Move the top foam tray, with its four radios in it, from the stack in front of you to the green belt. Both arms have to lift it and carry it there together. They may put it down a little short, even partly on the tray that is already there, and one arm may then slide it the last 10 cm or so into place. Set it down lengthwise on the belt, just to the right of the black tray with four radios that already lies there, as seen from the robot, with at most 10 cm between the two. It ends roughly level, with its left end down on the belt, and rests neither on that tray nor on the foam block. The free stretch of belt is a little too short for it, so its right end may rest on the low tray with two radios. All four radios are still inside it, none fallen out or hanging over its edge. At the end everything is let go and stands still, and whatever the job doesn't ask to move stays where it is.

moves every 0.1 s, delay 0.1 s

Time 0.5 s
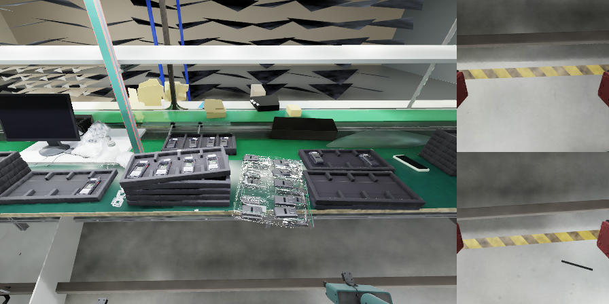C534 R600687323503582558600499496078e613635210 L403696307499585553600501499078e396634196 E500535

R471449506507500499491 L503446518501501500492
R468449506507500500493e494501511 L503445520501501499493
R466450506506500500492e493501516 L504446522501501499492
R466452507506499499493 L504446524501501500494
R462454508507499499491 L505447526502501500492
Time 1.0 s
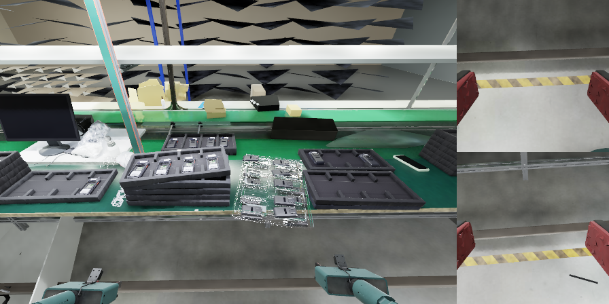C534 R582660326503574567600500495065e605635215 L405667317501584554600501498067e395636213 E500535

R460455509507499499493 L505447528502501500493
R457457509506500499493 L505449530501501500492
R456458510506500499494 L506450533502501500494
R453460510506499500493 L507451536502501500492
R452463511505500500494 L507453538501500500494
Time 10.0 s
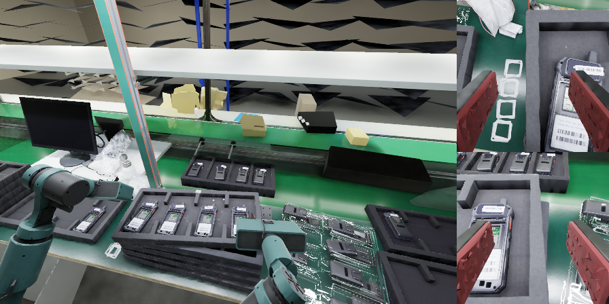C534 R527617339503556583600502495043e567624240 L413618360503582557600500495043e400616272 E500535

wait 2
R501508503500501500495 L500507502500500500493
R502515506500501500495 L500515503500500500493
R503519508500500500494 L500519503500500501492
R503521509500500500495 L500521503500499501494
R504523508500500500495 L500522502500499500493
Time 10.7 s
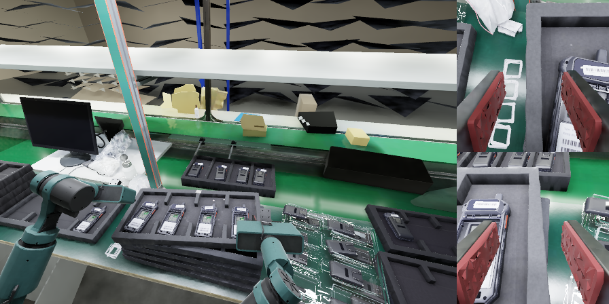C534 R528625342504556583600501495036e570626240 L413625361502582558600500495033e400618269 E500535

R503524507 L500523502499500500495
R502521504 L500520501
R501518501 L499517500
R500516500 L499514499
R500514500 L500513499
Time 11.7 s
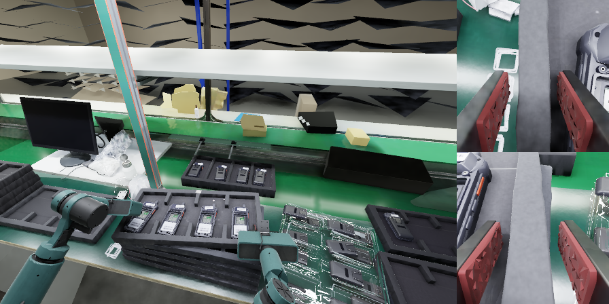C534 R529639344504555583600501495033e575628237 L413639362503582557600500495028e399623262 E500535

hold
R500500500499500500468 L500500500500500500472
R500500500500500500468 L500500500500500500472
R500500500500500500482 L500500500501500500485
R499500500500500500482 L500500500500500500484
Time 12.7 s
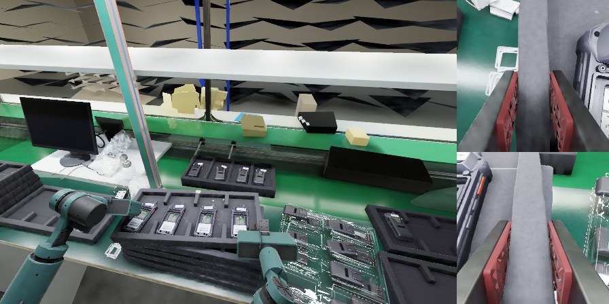C534 R529636344504557582600501495019e573627238 L413636361502583556600500495017e399622264 E500535

R500474501 L500473501
R501472501 L500472501
R501476501 L499476501
R500481500 L499481501
R500490500 L500490501
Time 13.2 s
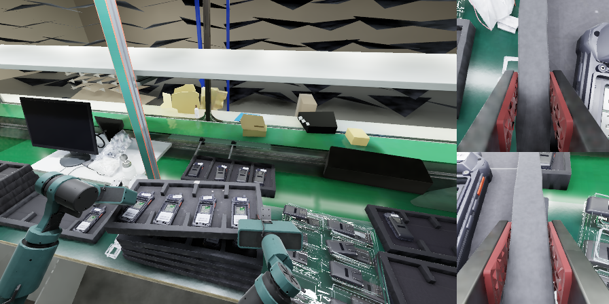C534 R529623344504557582600501495019e570625242 L413623361502583556600500495017e400617270 E500535

R500497500 L500496501
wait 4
B502495497
B504490495
B505486493
B506483492
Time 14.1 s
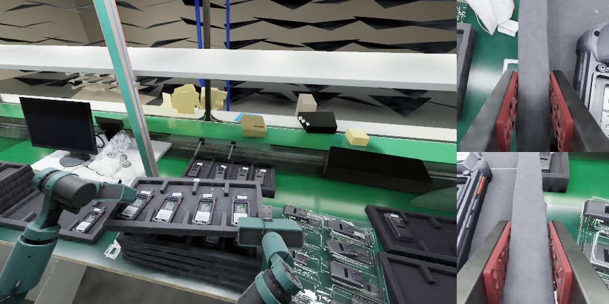C534 R529623344504556582600501495019e570625242 L413622361502582557600501495017e400617272 E500535

B506482492
B506482491
B506482491
B506483491
B506483491
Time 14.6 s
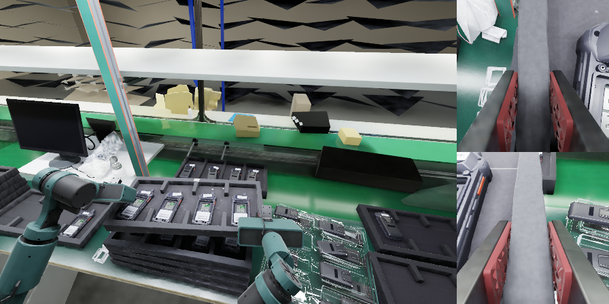C534 R529623344504556583600501495019e569625242 L413622361502582557600501495017e400617271 E500535

B505483491
B505483491
B505482491
B506482492
B506482492
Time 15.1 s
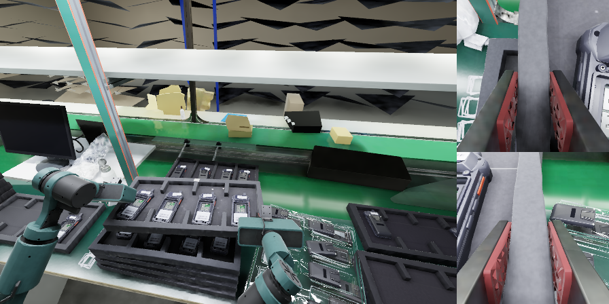C534 R529623344504556583600501495019e569625242 L413622361502582557600501495017e400617271 E500535

B506483491
B506483491
B506483491
B506483491
B506482491
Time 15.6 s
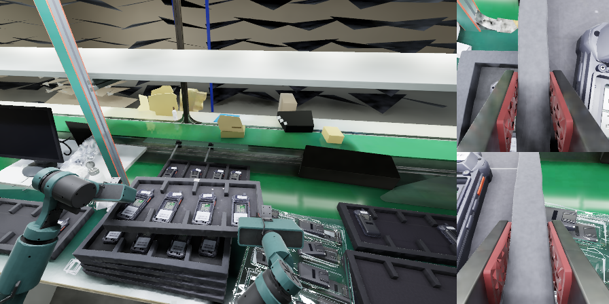C534 R529623344504556583600501495019e569625242 L413622361502582557600501495017e400617271 E500535

B506482491
B506482491
B506483491
B506483491
B506483491
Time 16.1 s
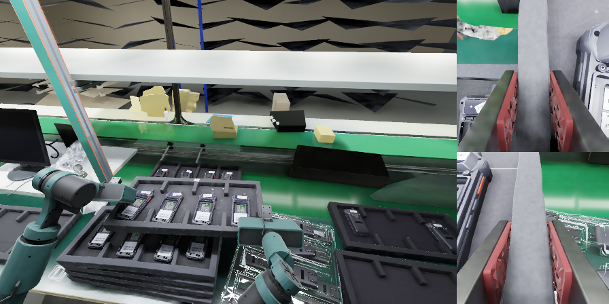C534 R529623344504556583600501495019e569625242 L413622361502582557600501495017e400617271 E500535

B506483491
B506483491
B506483491
B506483491
B505482491
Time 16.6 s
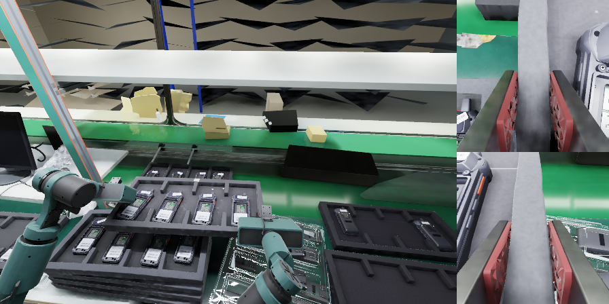C534 R529623344504556583600501495019e569625242 L413622361502582557600501495017e400617271 E500535

B505482492
B506482492
B506483491
B506483491
B506483491
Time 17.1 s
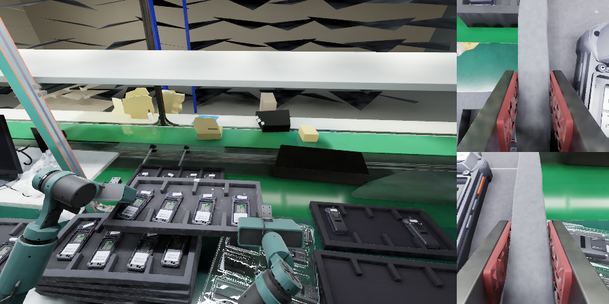C534 R529623344504556583600501495019e569625242 L413622361502582557600501495017e400617271 E500535

B506483491
B506482491
B506482491
B506482491
B506483491
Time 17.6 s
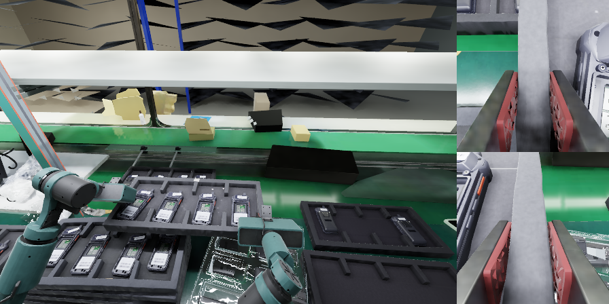C534 R529623344504556583600501495019e569625242 L413622361502582557600501495017e400617271 E500535

B506483491
B506483491
B506483491
B506483491
B506483491
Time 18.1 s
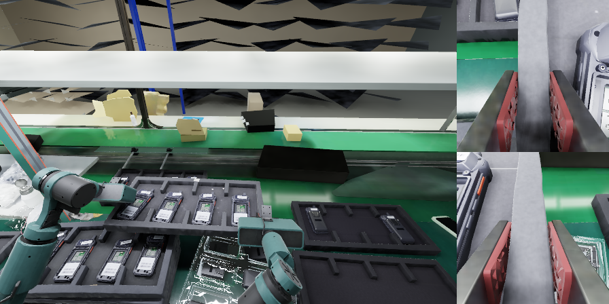C534 R529623344504556583600501495019e569625242 L413622361502582557600501495017e400617271 E500535

B506482491
B506482491
B506482491
B506483492
B505483492
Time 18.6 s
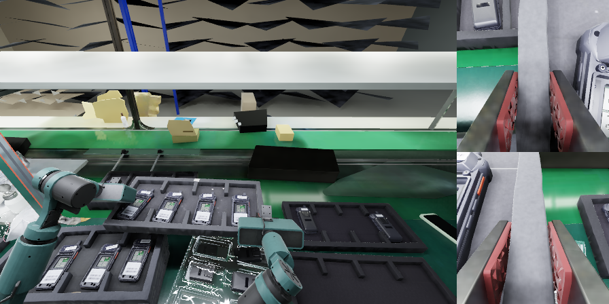C534 R529623344504556583600501495019e569625242 L413622361502582557600501495017e400617271 E500535

B505483491
B505483491
B506483491
B506483491
B506483491
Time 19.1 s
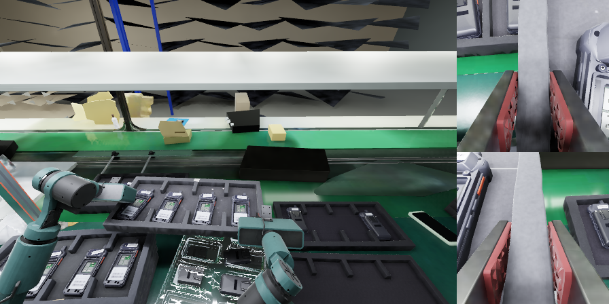C534 R529623344504556583600501495019e569625242 L413622361502582557600501495017e400617271 E500535

B506482491
B506482491
B506482491
B506483491
B506483491
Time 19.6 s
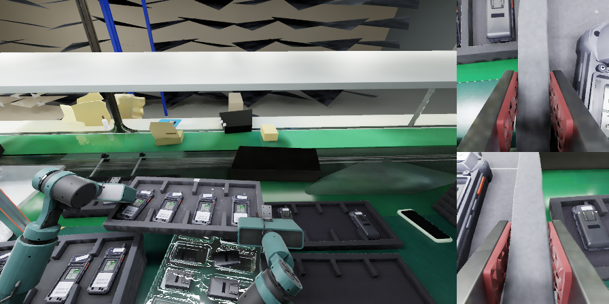C534 R529623344504556583600501495019e569625242 L413622361502582557600501495017e400617271 E500535

B506483491
B506483491
B506483491
B506483491
B506483491
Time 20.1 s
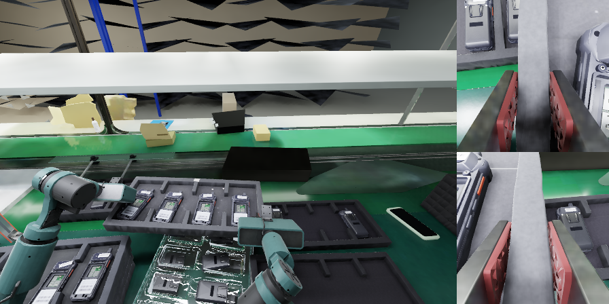C534 R529623344504556583600501495019e569625242 L413622361502582557600501495017e400617271 E500535

B506483491
B506482492
B506482492
B505487494
B503492496
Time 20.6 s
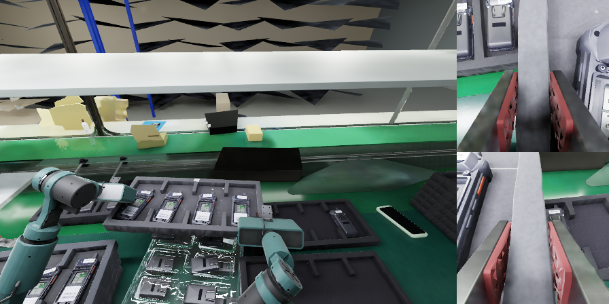C534 R529623344504556583600501495019e568625242 L413622361502582557600501495017e399617271 E500535

hold
hold
hold
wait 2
R503501508 L503503505
R506502515500499499490 L505506511500499499490
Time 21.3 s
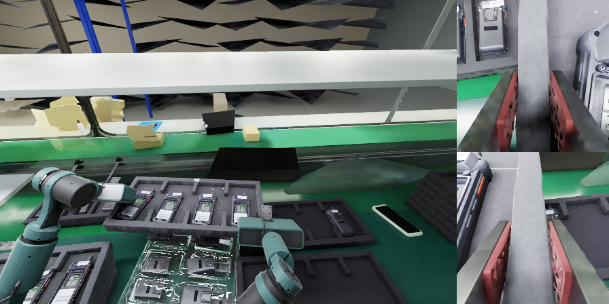C534 R529623345504557582600501495019e570624244 L413623362502582557600500495017e400616272 E500535

R509502520 L507507515
R510503523500498499490 L509508517500499499490
R511503527500498498490 L511510520500498498490
R513504531500498498490 L512511523500498498490
R516504537501498498490 L515513527500498498490
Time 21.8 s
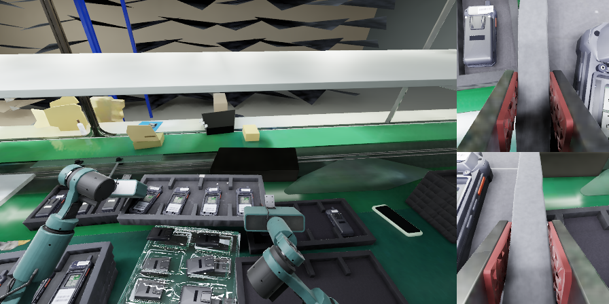C534 R535625358502557582600498498019e574622252 L418628372503582557600498498017e404613275 E500535

R518505542501498498490 L517515531500498497490
R519506545500497498490e507489523 L518516534500497497490
R519506547500497498490e506486524 L519516535500497498490
R519509547500498498490 L519519534500497498490
R519510547500498497490 L519521534501497497490
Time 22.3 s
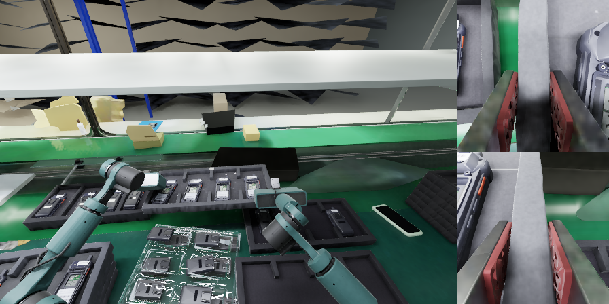C534 R545629383501556583600493504019e579617263 L428638391504582557600493504017e410606282 E500535

R514524535 L515530527
R511536524500499499490 L511539520
R506537512 L506538510
R502533503 L502532503
R500528500 L500527500
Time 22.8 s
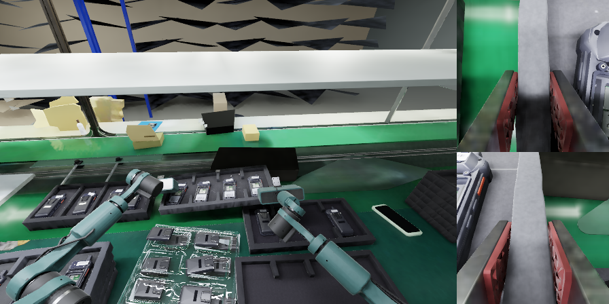C534 R550646394501556583599491505019e582613269 L433657399504582557599491506017e414599286 E500535

R500523500 L500523500
R500518500 L500518500
R500515500 L500514500
R500511500 L500511500
R499509500 L500509500
